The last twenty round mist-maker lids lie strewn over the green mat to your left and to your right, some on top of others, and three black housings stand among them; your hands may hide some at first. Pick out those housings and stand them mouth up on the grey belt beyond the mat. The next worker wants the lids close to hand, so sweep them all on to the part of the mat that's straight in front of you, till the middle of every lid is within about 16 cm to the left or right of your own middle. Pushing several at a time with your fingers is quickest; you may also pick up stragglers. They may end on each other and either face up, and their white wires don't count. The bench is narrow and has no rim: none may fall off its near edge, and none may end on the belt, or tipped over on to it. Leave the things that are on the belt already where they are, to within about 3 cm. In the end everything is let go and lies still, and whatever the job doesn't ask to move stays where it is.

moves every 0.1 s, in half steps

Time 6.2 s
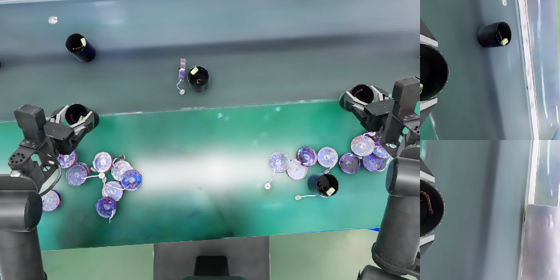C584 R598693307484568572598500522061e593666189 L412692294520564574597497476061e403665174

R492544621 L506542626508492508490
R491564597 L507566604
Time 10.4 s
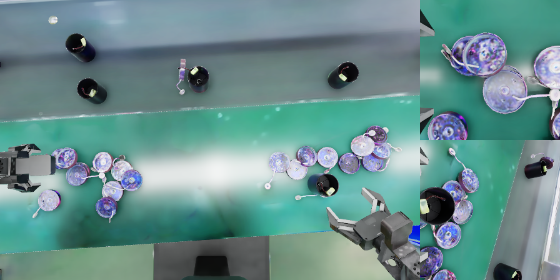C584 R581687235466567566589500546094e576629119 L378705253500600500504500400083e370615175

hold
hold
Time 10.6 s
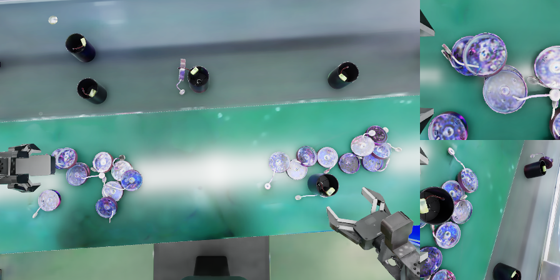C584 R581687235466567566589500546094e577629119 L378705253500600500504500400083e370615175

hold
hold
R490518510 L499504518500502500460
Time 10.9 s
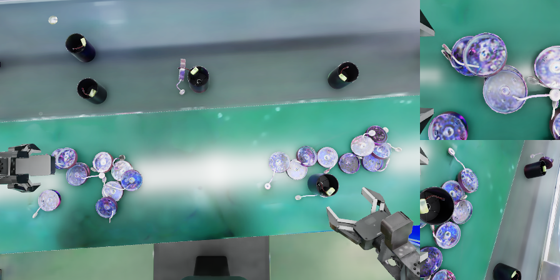C584 R581687235466567566589500546094e577629119 L378705253500600500504500400083e370615175

R483536521 L498510536500504500460
R473550531e545520526 L499530530500504500471
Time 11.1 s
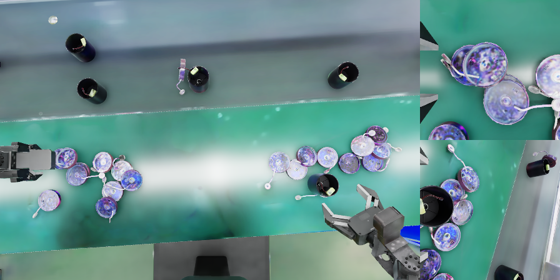C584 R579692238467567567589499545094e580631121 L378706258500600501503501400050e369613180

R472558537e552526534 L499548512498502502490
R473550531 L500550498
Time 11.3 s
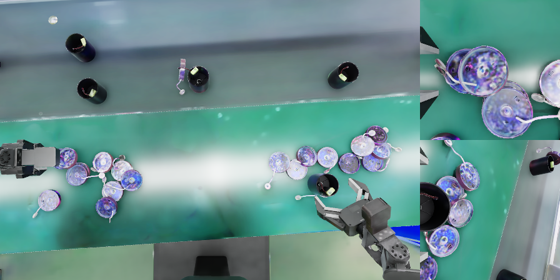C584 R577697241466567566589500546094e584634124 L378711259500600501502501400045e369612185

R481538527 L500542496
R491520516 L500524494
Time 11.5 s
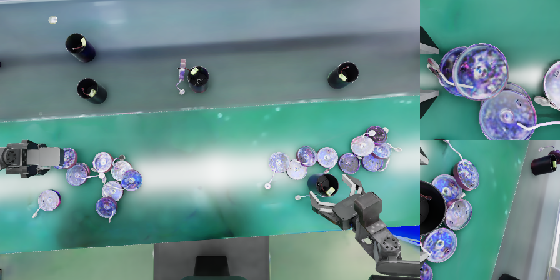C584 R575700244466567566589500546094e586636126 L378715259500600501502501400045e368611188

R496506506 L500510494
hold
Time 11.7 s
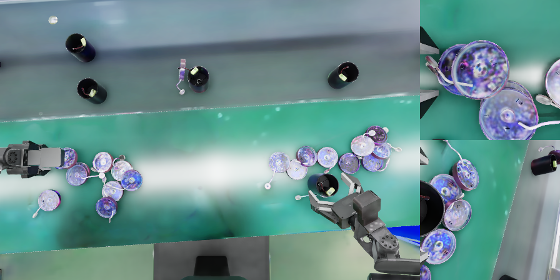C584 R575701244466567566589500546094e586637126 L378715259499600500502500400045e368611189

hold
hold
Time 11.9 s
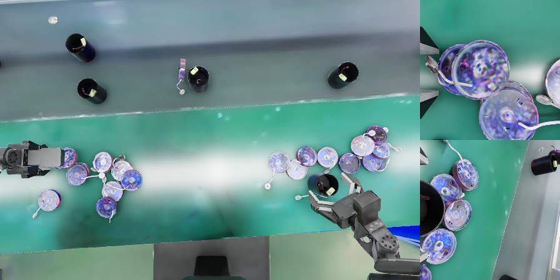C584 R575701244466567566589500546094e586637126 L378715259499600500502500400045e368611189

R500500500500500500460 L526502499
R498500500500500500460 L552502497
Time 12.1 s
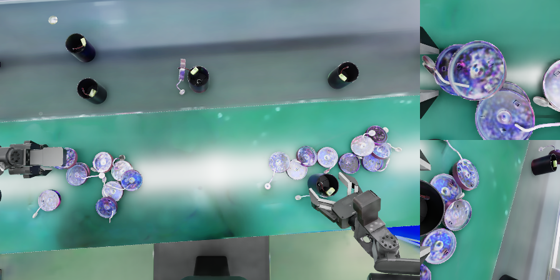C584 R575701244466567566589500546075e586637126 L380715259499600500503500400045e368611190

R498500500500500500460 L586500498
R500500500500500500460 L602500499
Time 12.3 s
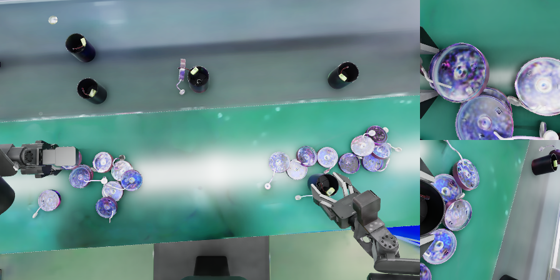C584 R575701244466567566589500546061e586637126 L386715259499600501504501400045e369610192

R500500500500500500460e514492501 L610500501
R500500500500500500460e514490503 L608500501
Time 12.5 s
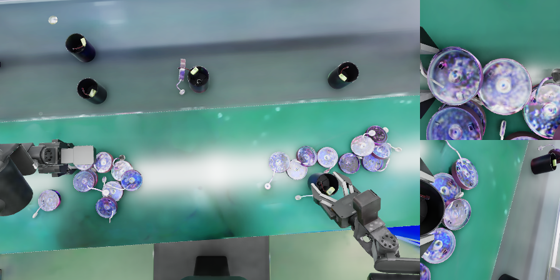C584 R575701244466567566589500546061e587637127 L400715259499600501504501400045e370607201

R498476502500498500460 L606500503498506498500
R498450510 L606500507500510498500
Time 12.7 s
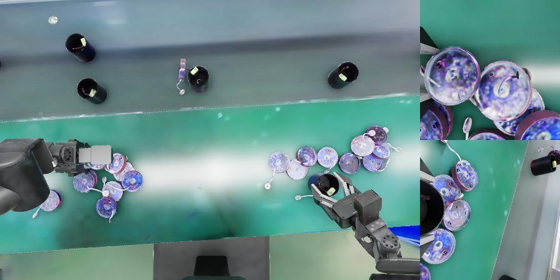C584 R575698244465567566589501546061e588636127 L410716260500600501503501400045e372605211

R492442548502502500490 L607500509500512500500
R486446579502504498490 L608500507498514498500
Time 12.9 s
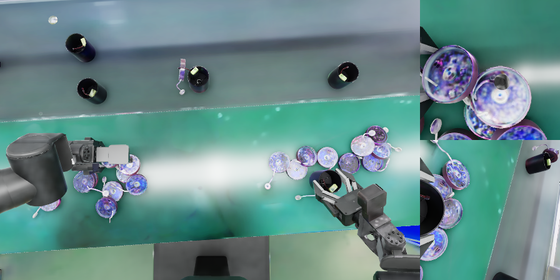C584 R574694249466568565590502544061e590640131 L420716261500600500499500400045e376604220

R478460621504504498490 L609498509500514498500
R473480643504506500490 L607498511500512500500
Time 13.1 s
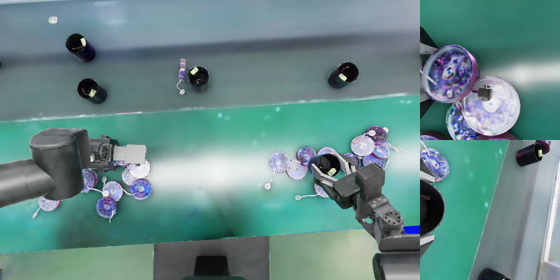C584 R572692261469568566591501542061e594649143 L431716262499600500495500400045e381605228

R469488656506506500490 L611498511500512498500
R469488654506506500490 L609500513500510498500
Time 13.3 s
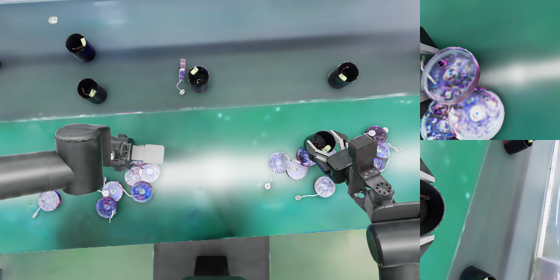C584 R570692276471568567592501539061e596659159 L442716263500600500491500400045e388607236

R467488652504506500490 L605500515500508500500
R469490650504506500490 L607500515500506500500
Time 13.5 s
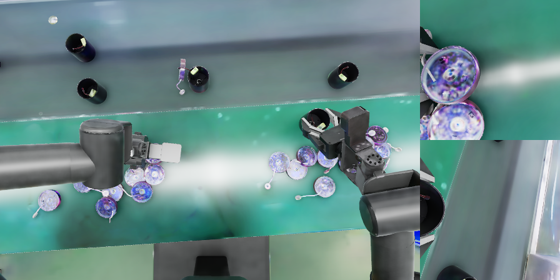C584 R567692291473568569593500537061e594664176 L452716264499600500489500401045e395610243

R469502648504506502490 L587498512
R473516643502506500490 L567498509
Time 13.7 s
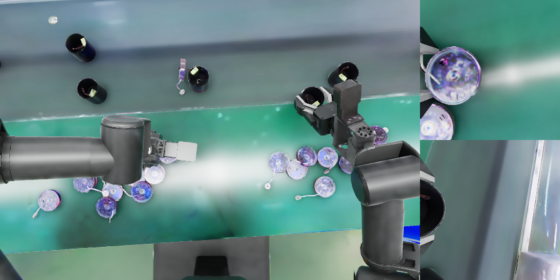C584 R565692302474567570594500535061e592666187 L459716265499600500488500401045e400612247

R476544619 L534500506
R481564597 L514500501
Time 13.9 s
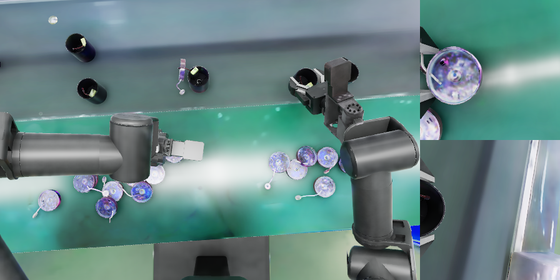C584 R562697317475566571594500534061e589667199 L463716266500600500488500401045e403614248

R490566551
R499548520
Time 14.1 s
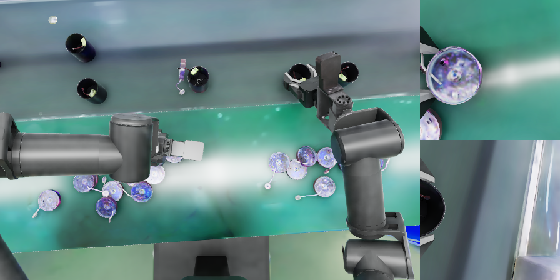C584 R561704321474567570594500534061e587667203 L463716266500600500488500401045e403614248

R504524506
R504510500
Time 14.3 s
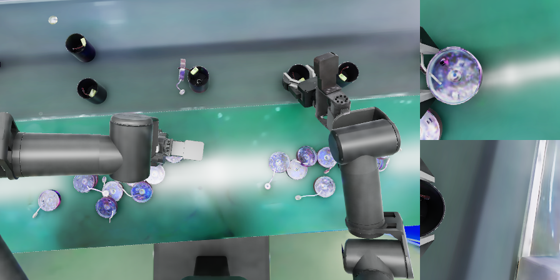C584 R561706322475567570594500534061e587667203 L463716266500600500488500401045e403614248

hold
R504500500
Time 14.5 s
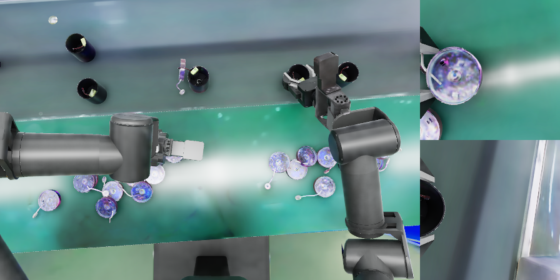C584 R561706322474567570594500534061e587667203 L463716266500600500488500401045e403614248

hold
hold
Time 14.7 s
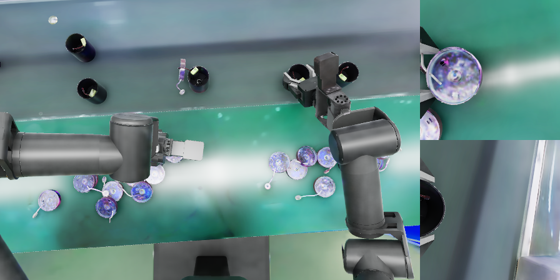C584 R561706322475567570594500534061e587667203 L463716266500600500488500401045e403614248

hold
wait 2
R500500500500500500524 L478486501
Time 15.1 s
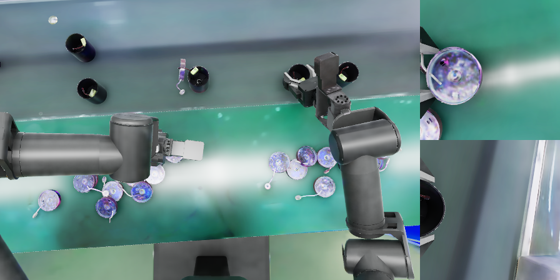C584 R561706322475567570594500534062e587667203 L462715266500600500488500401045e402613248

R500500500500500500524 L456472500500502498500
R500500500500500500521 L434440499502498500500
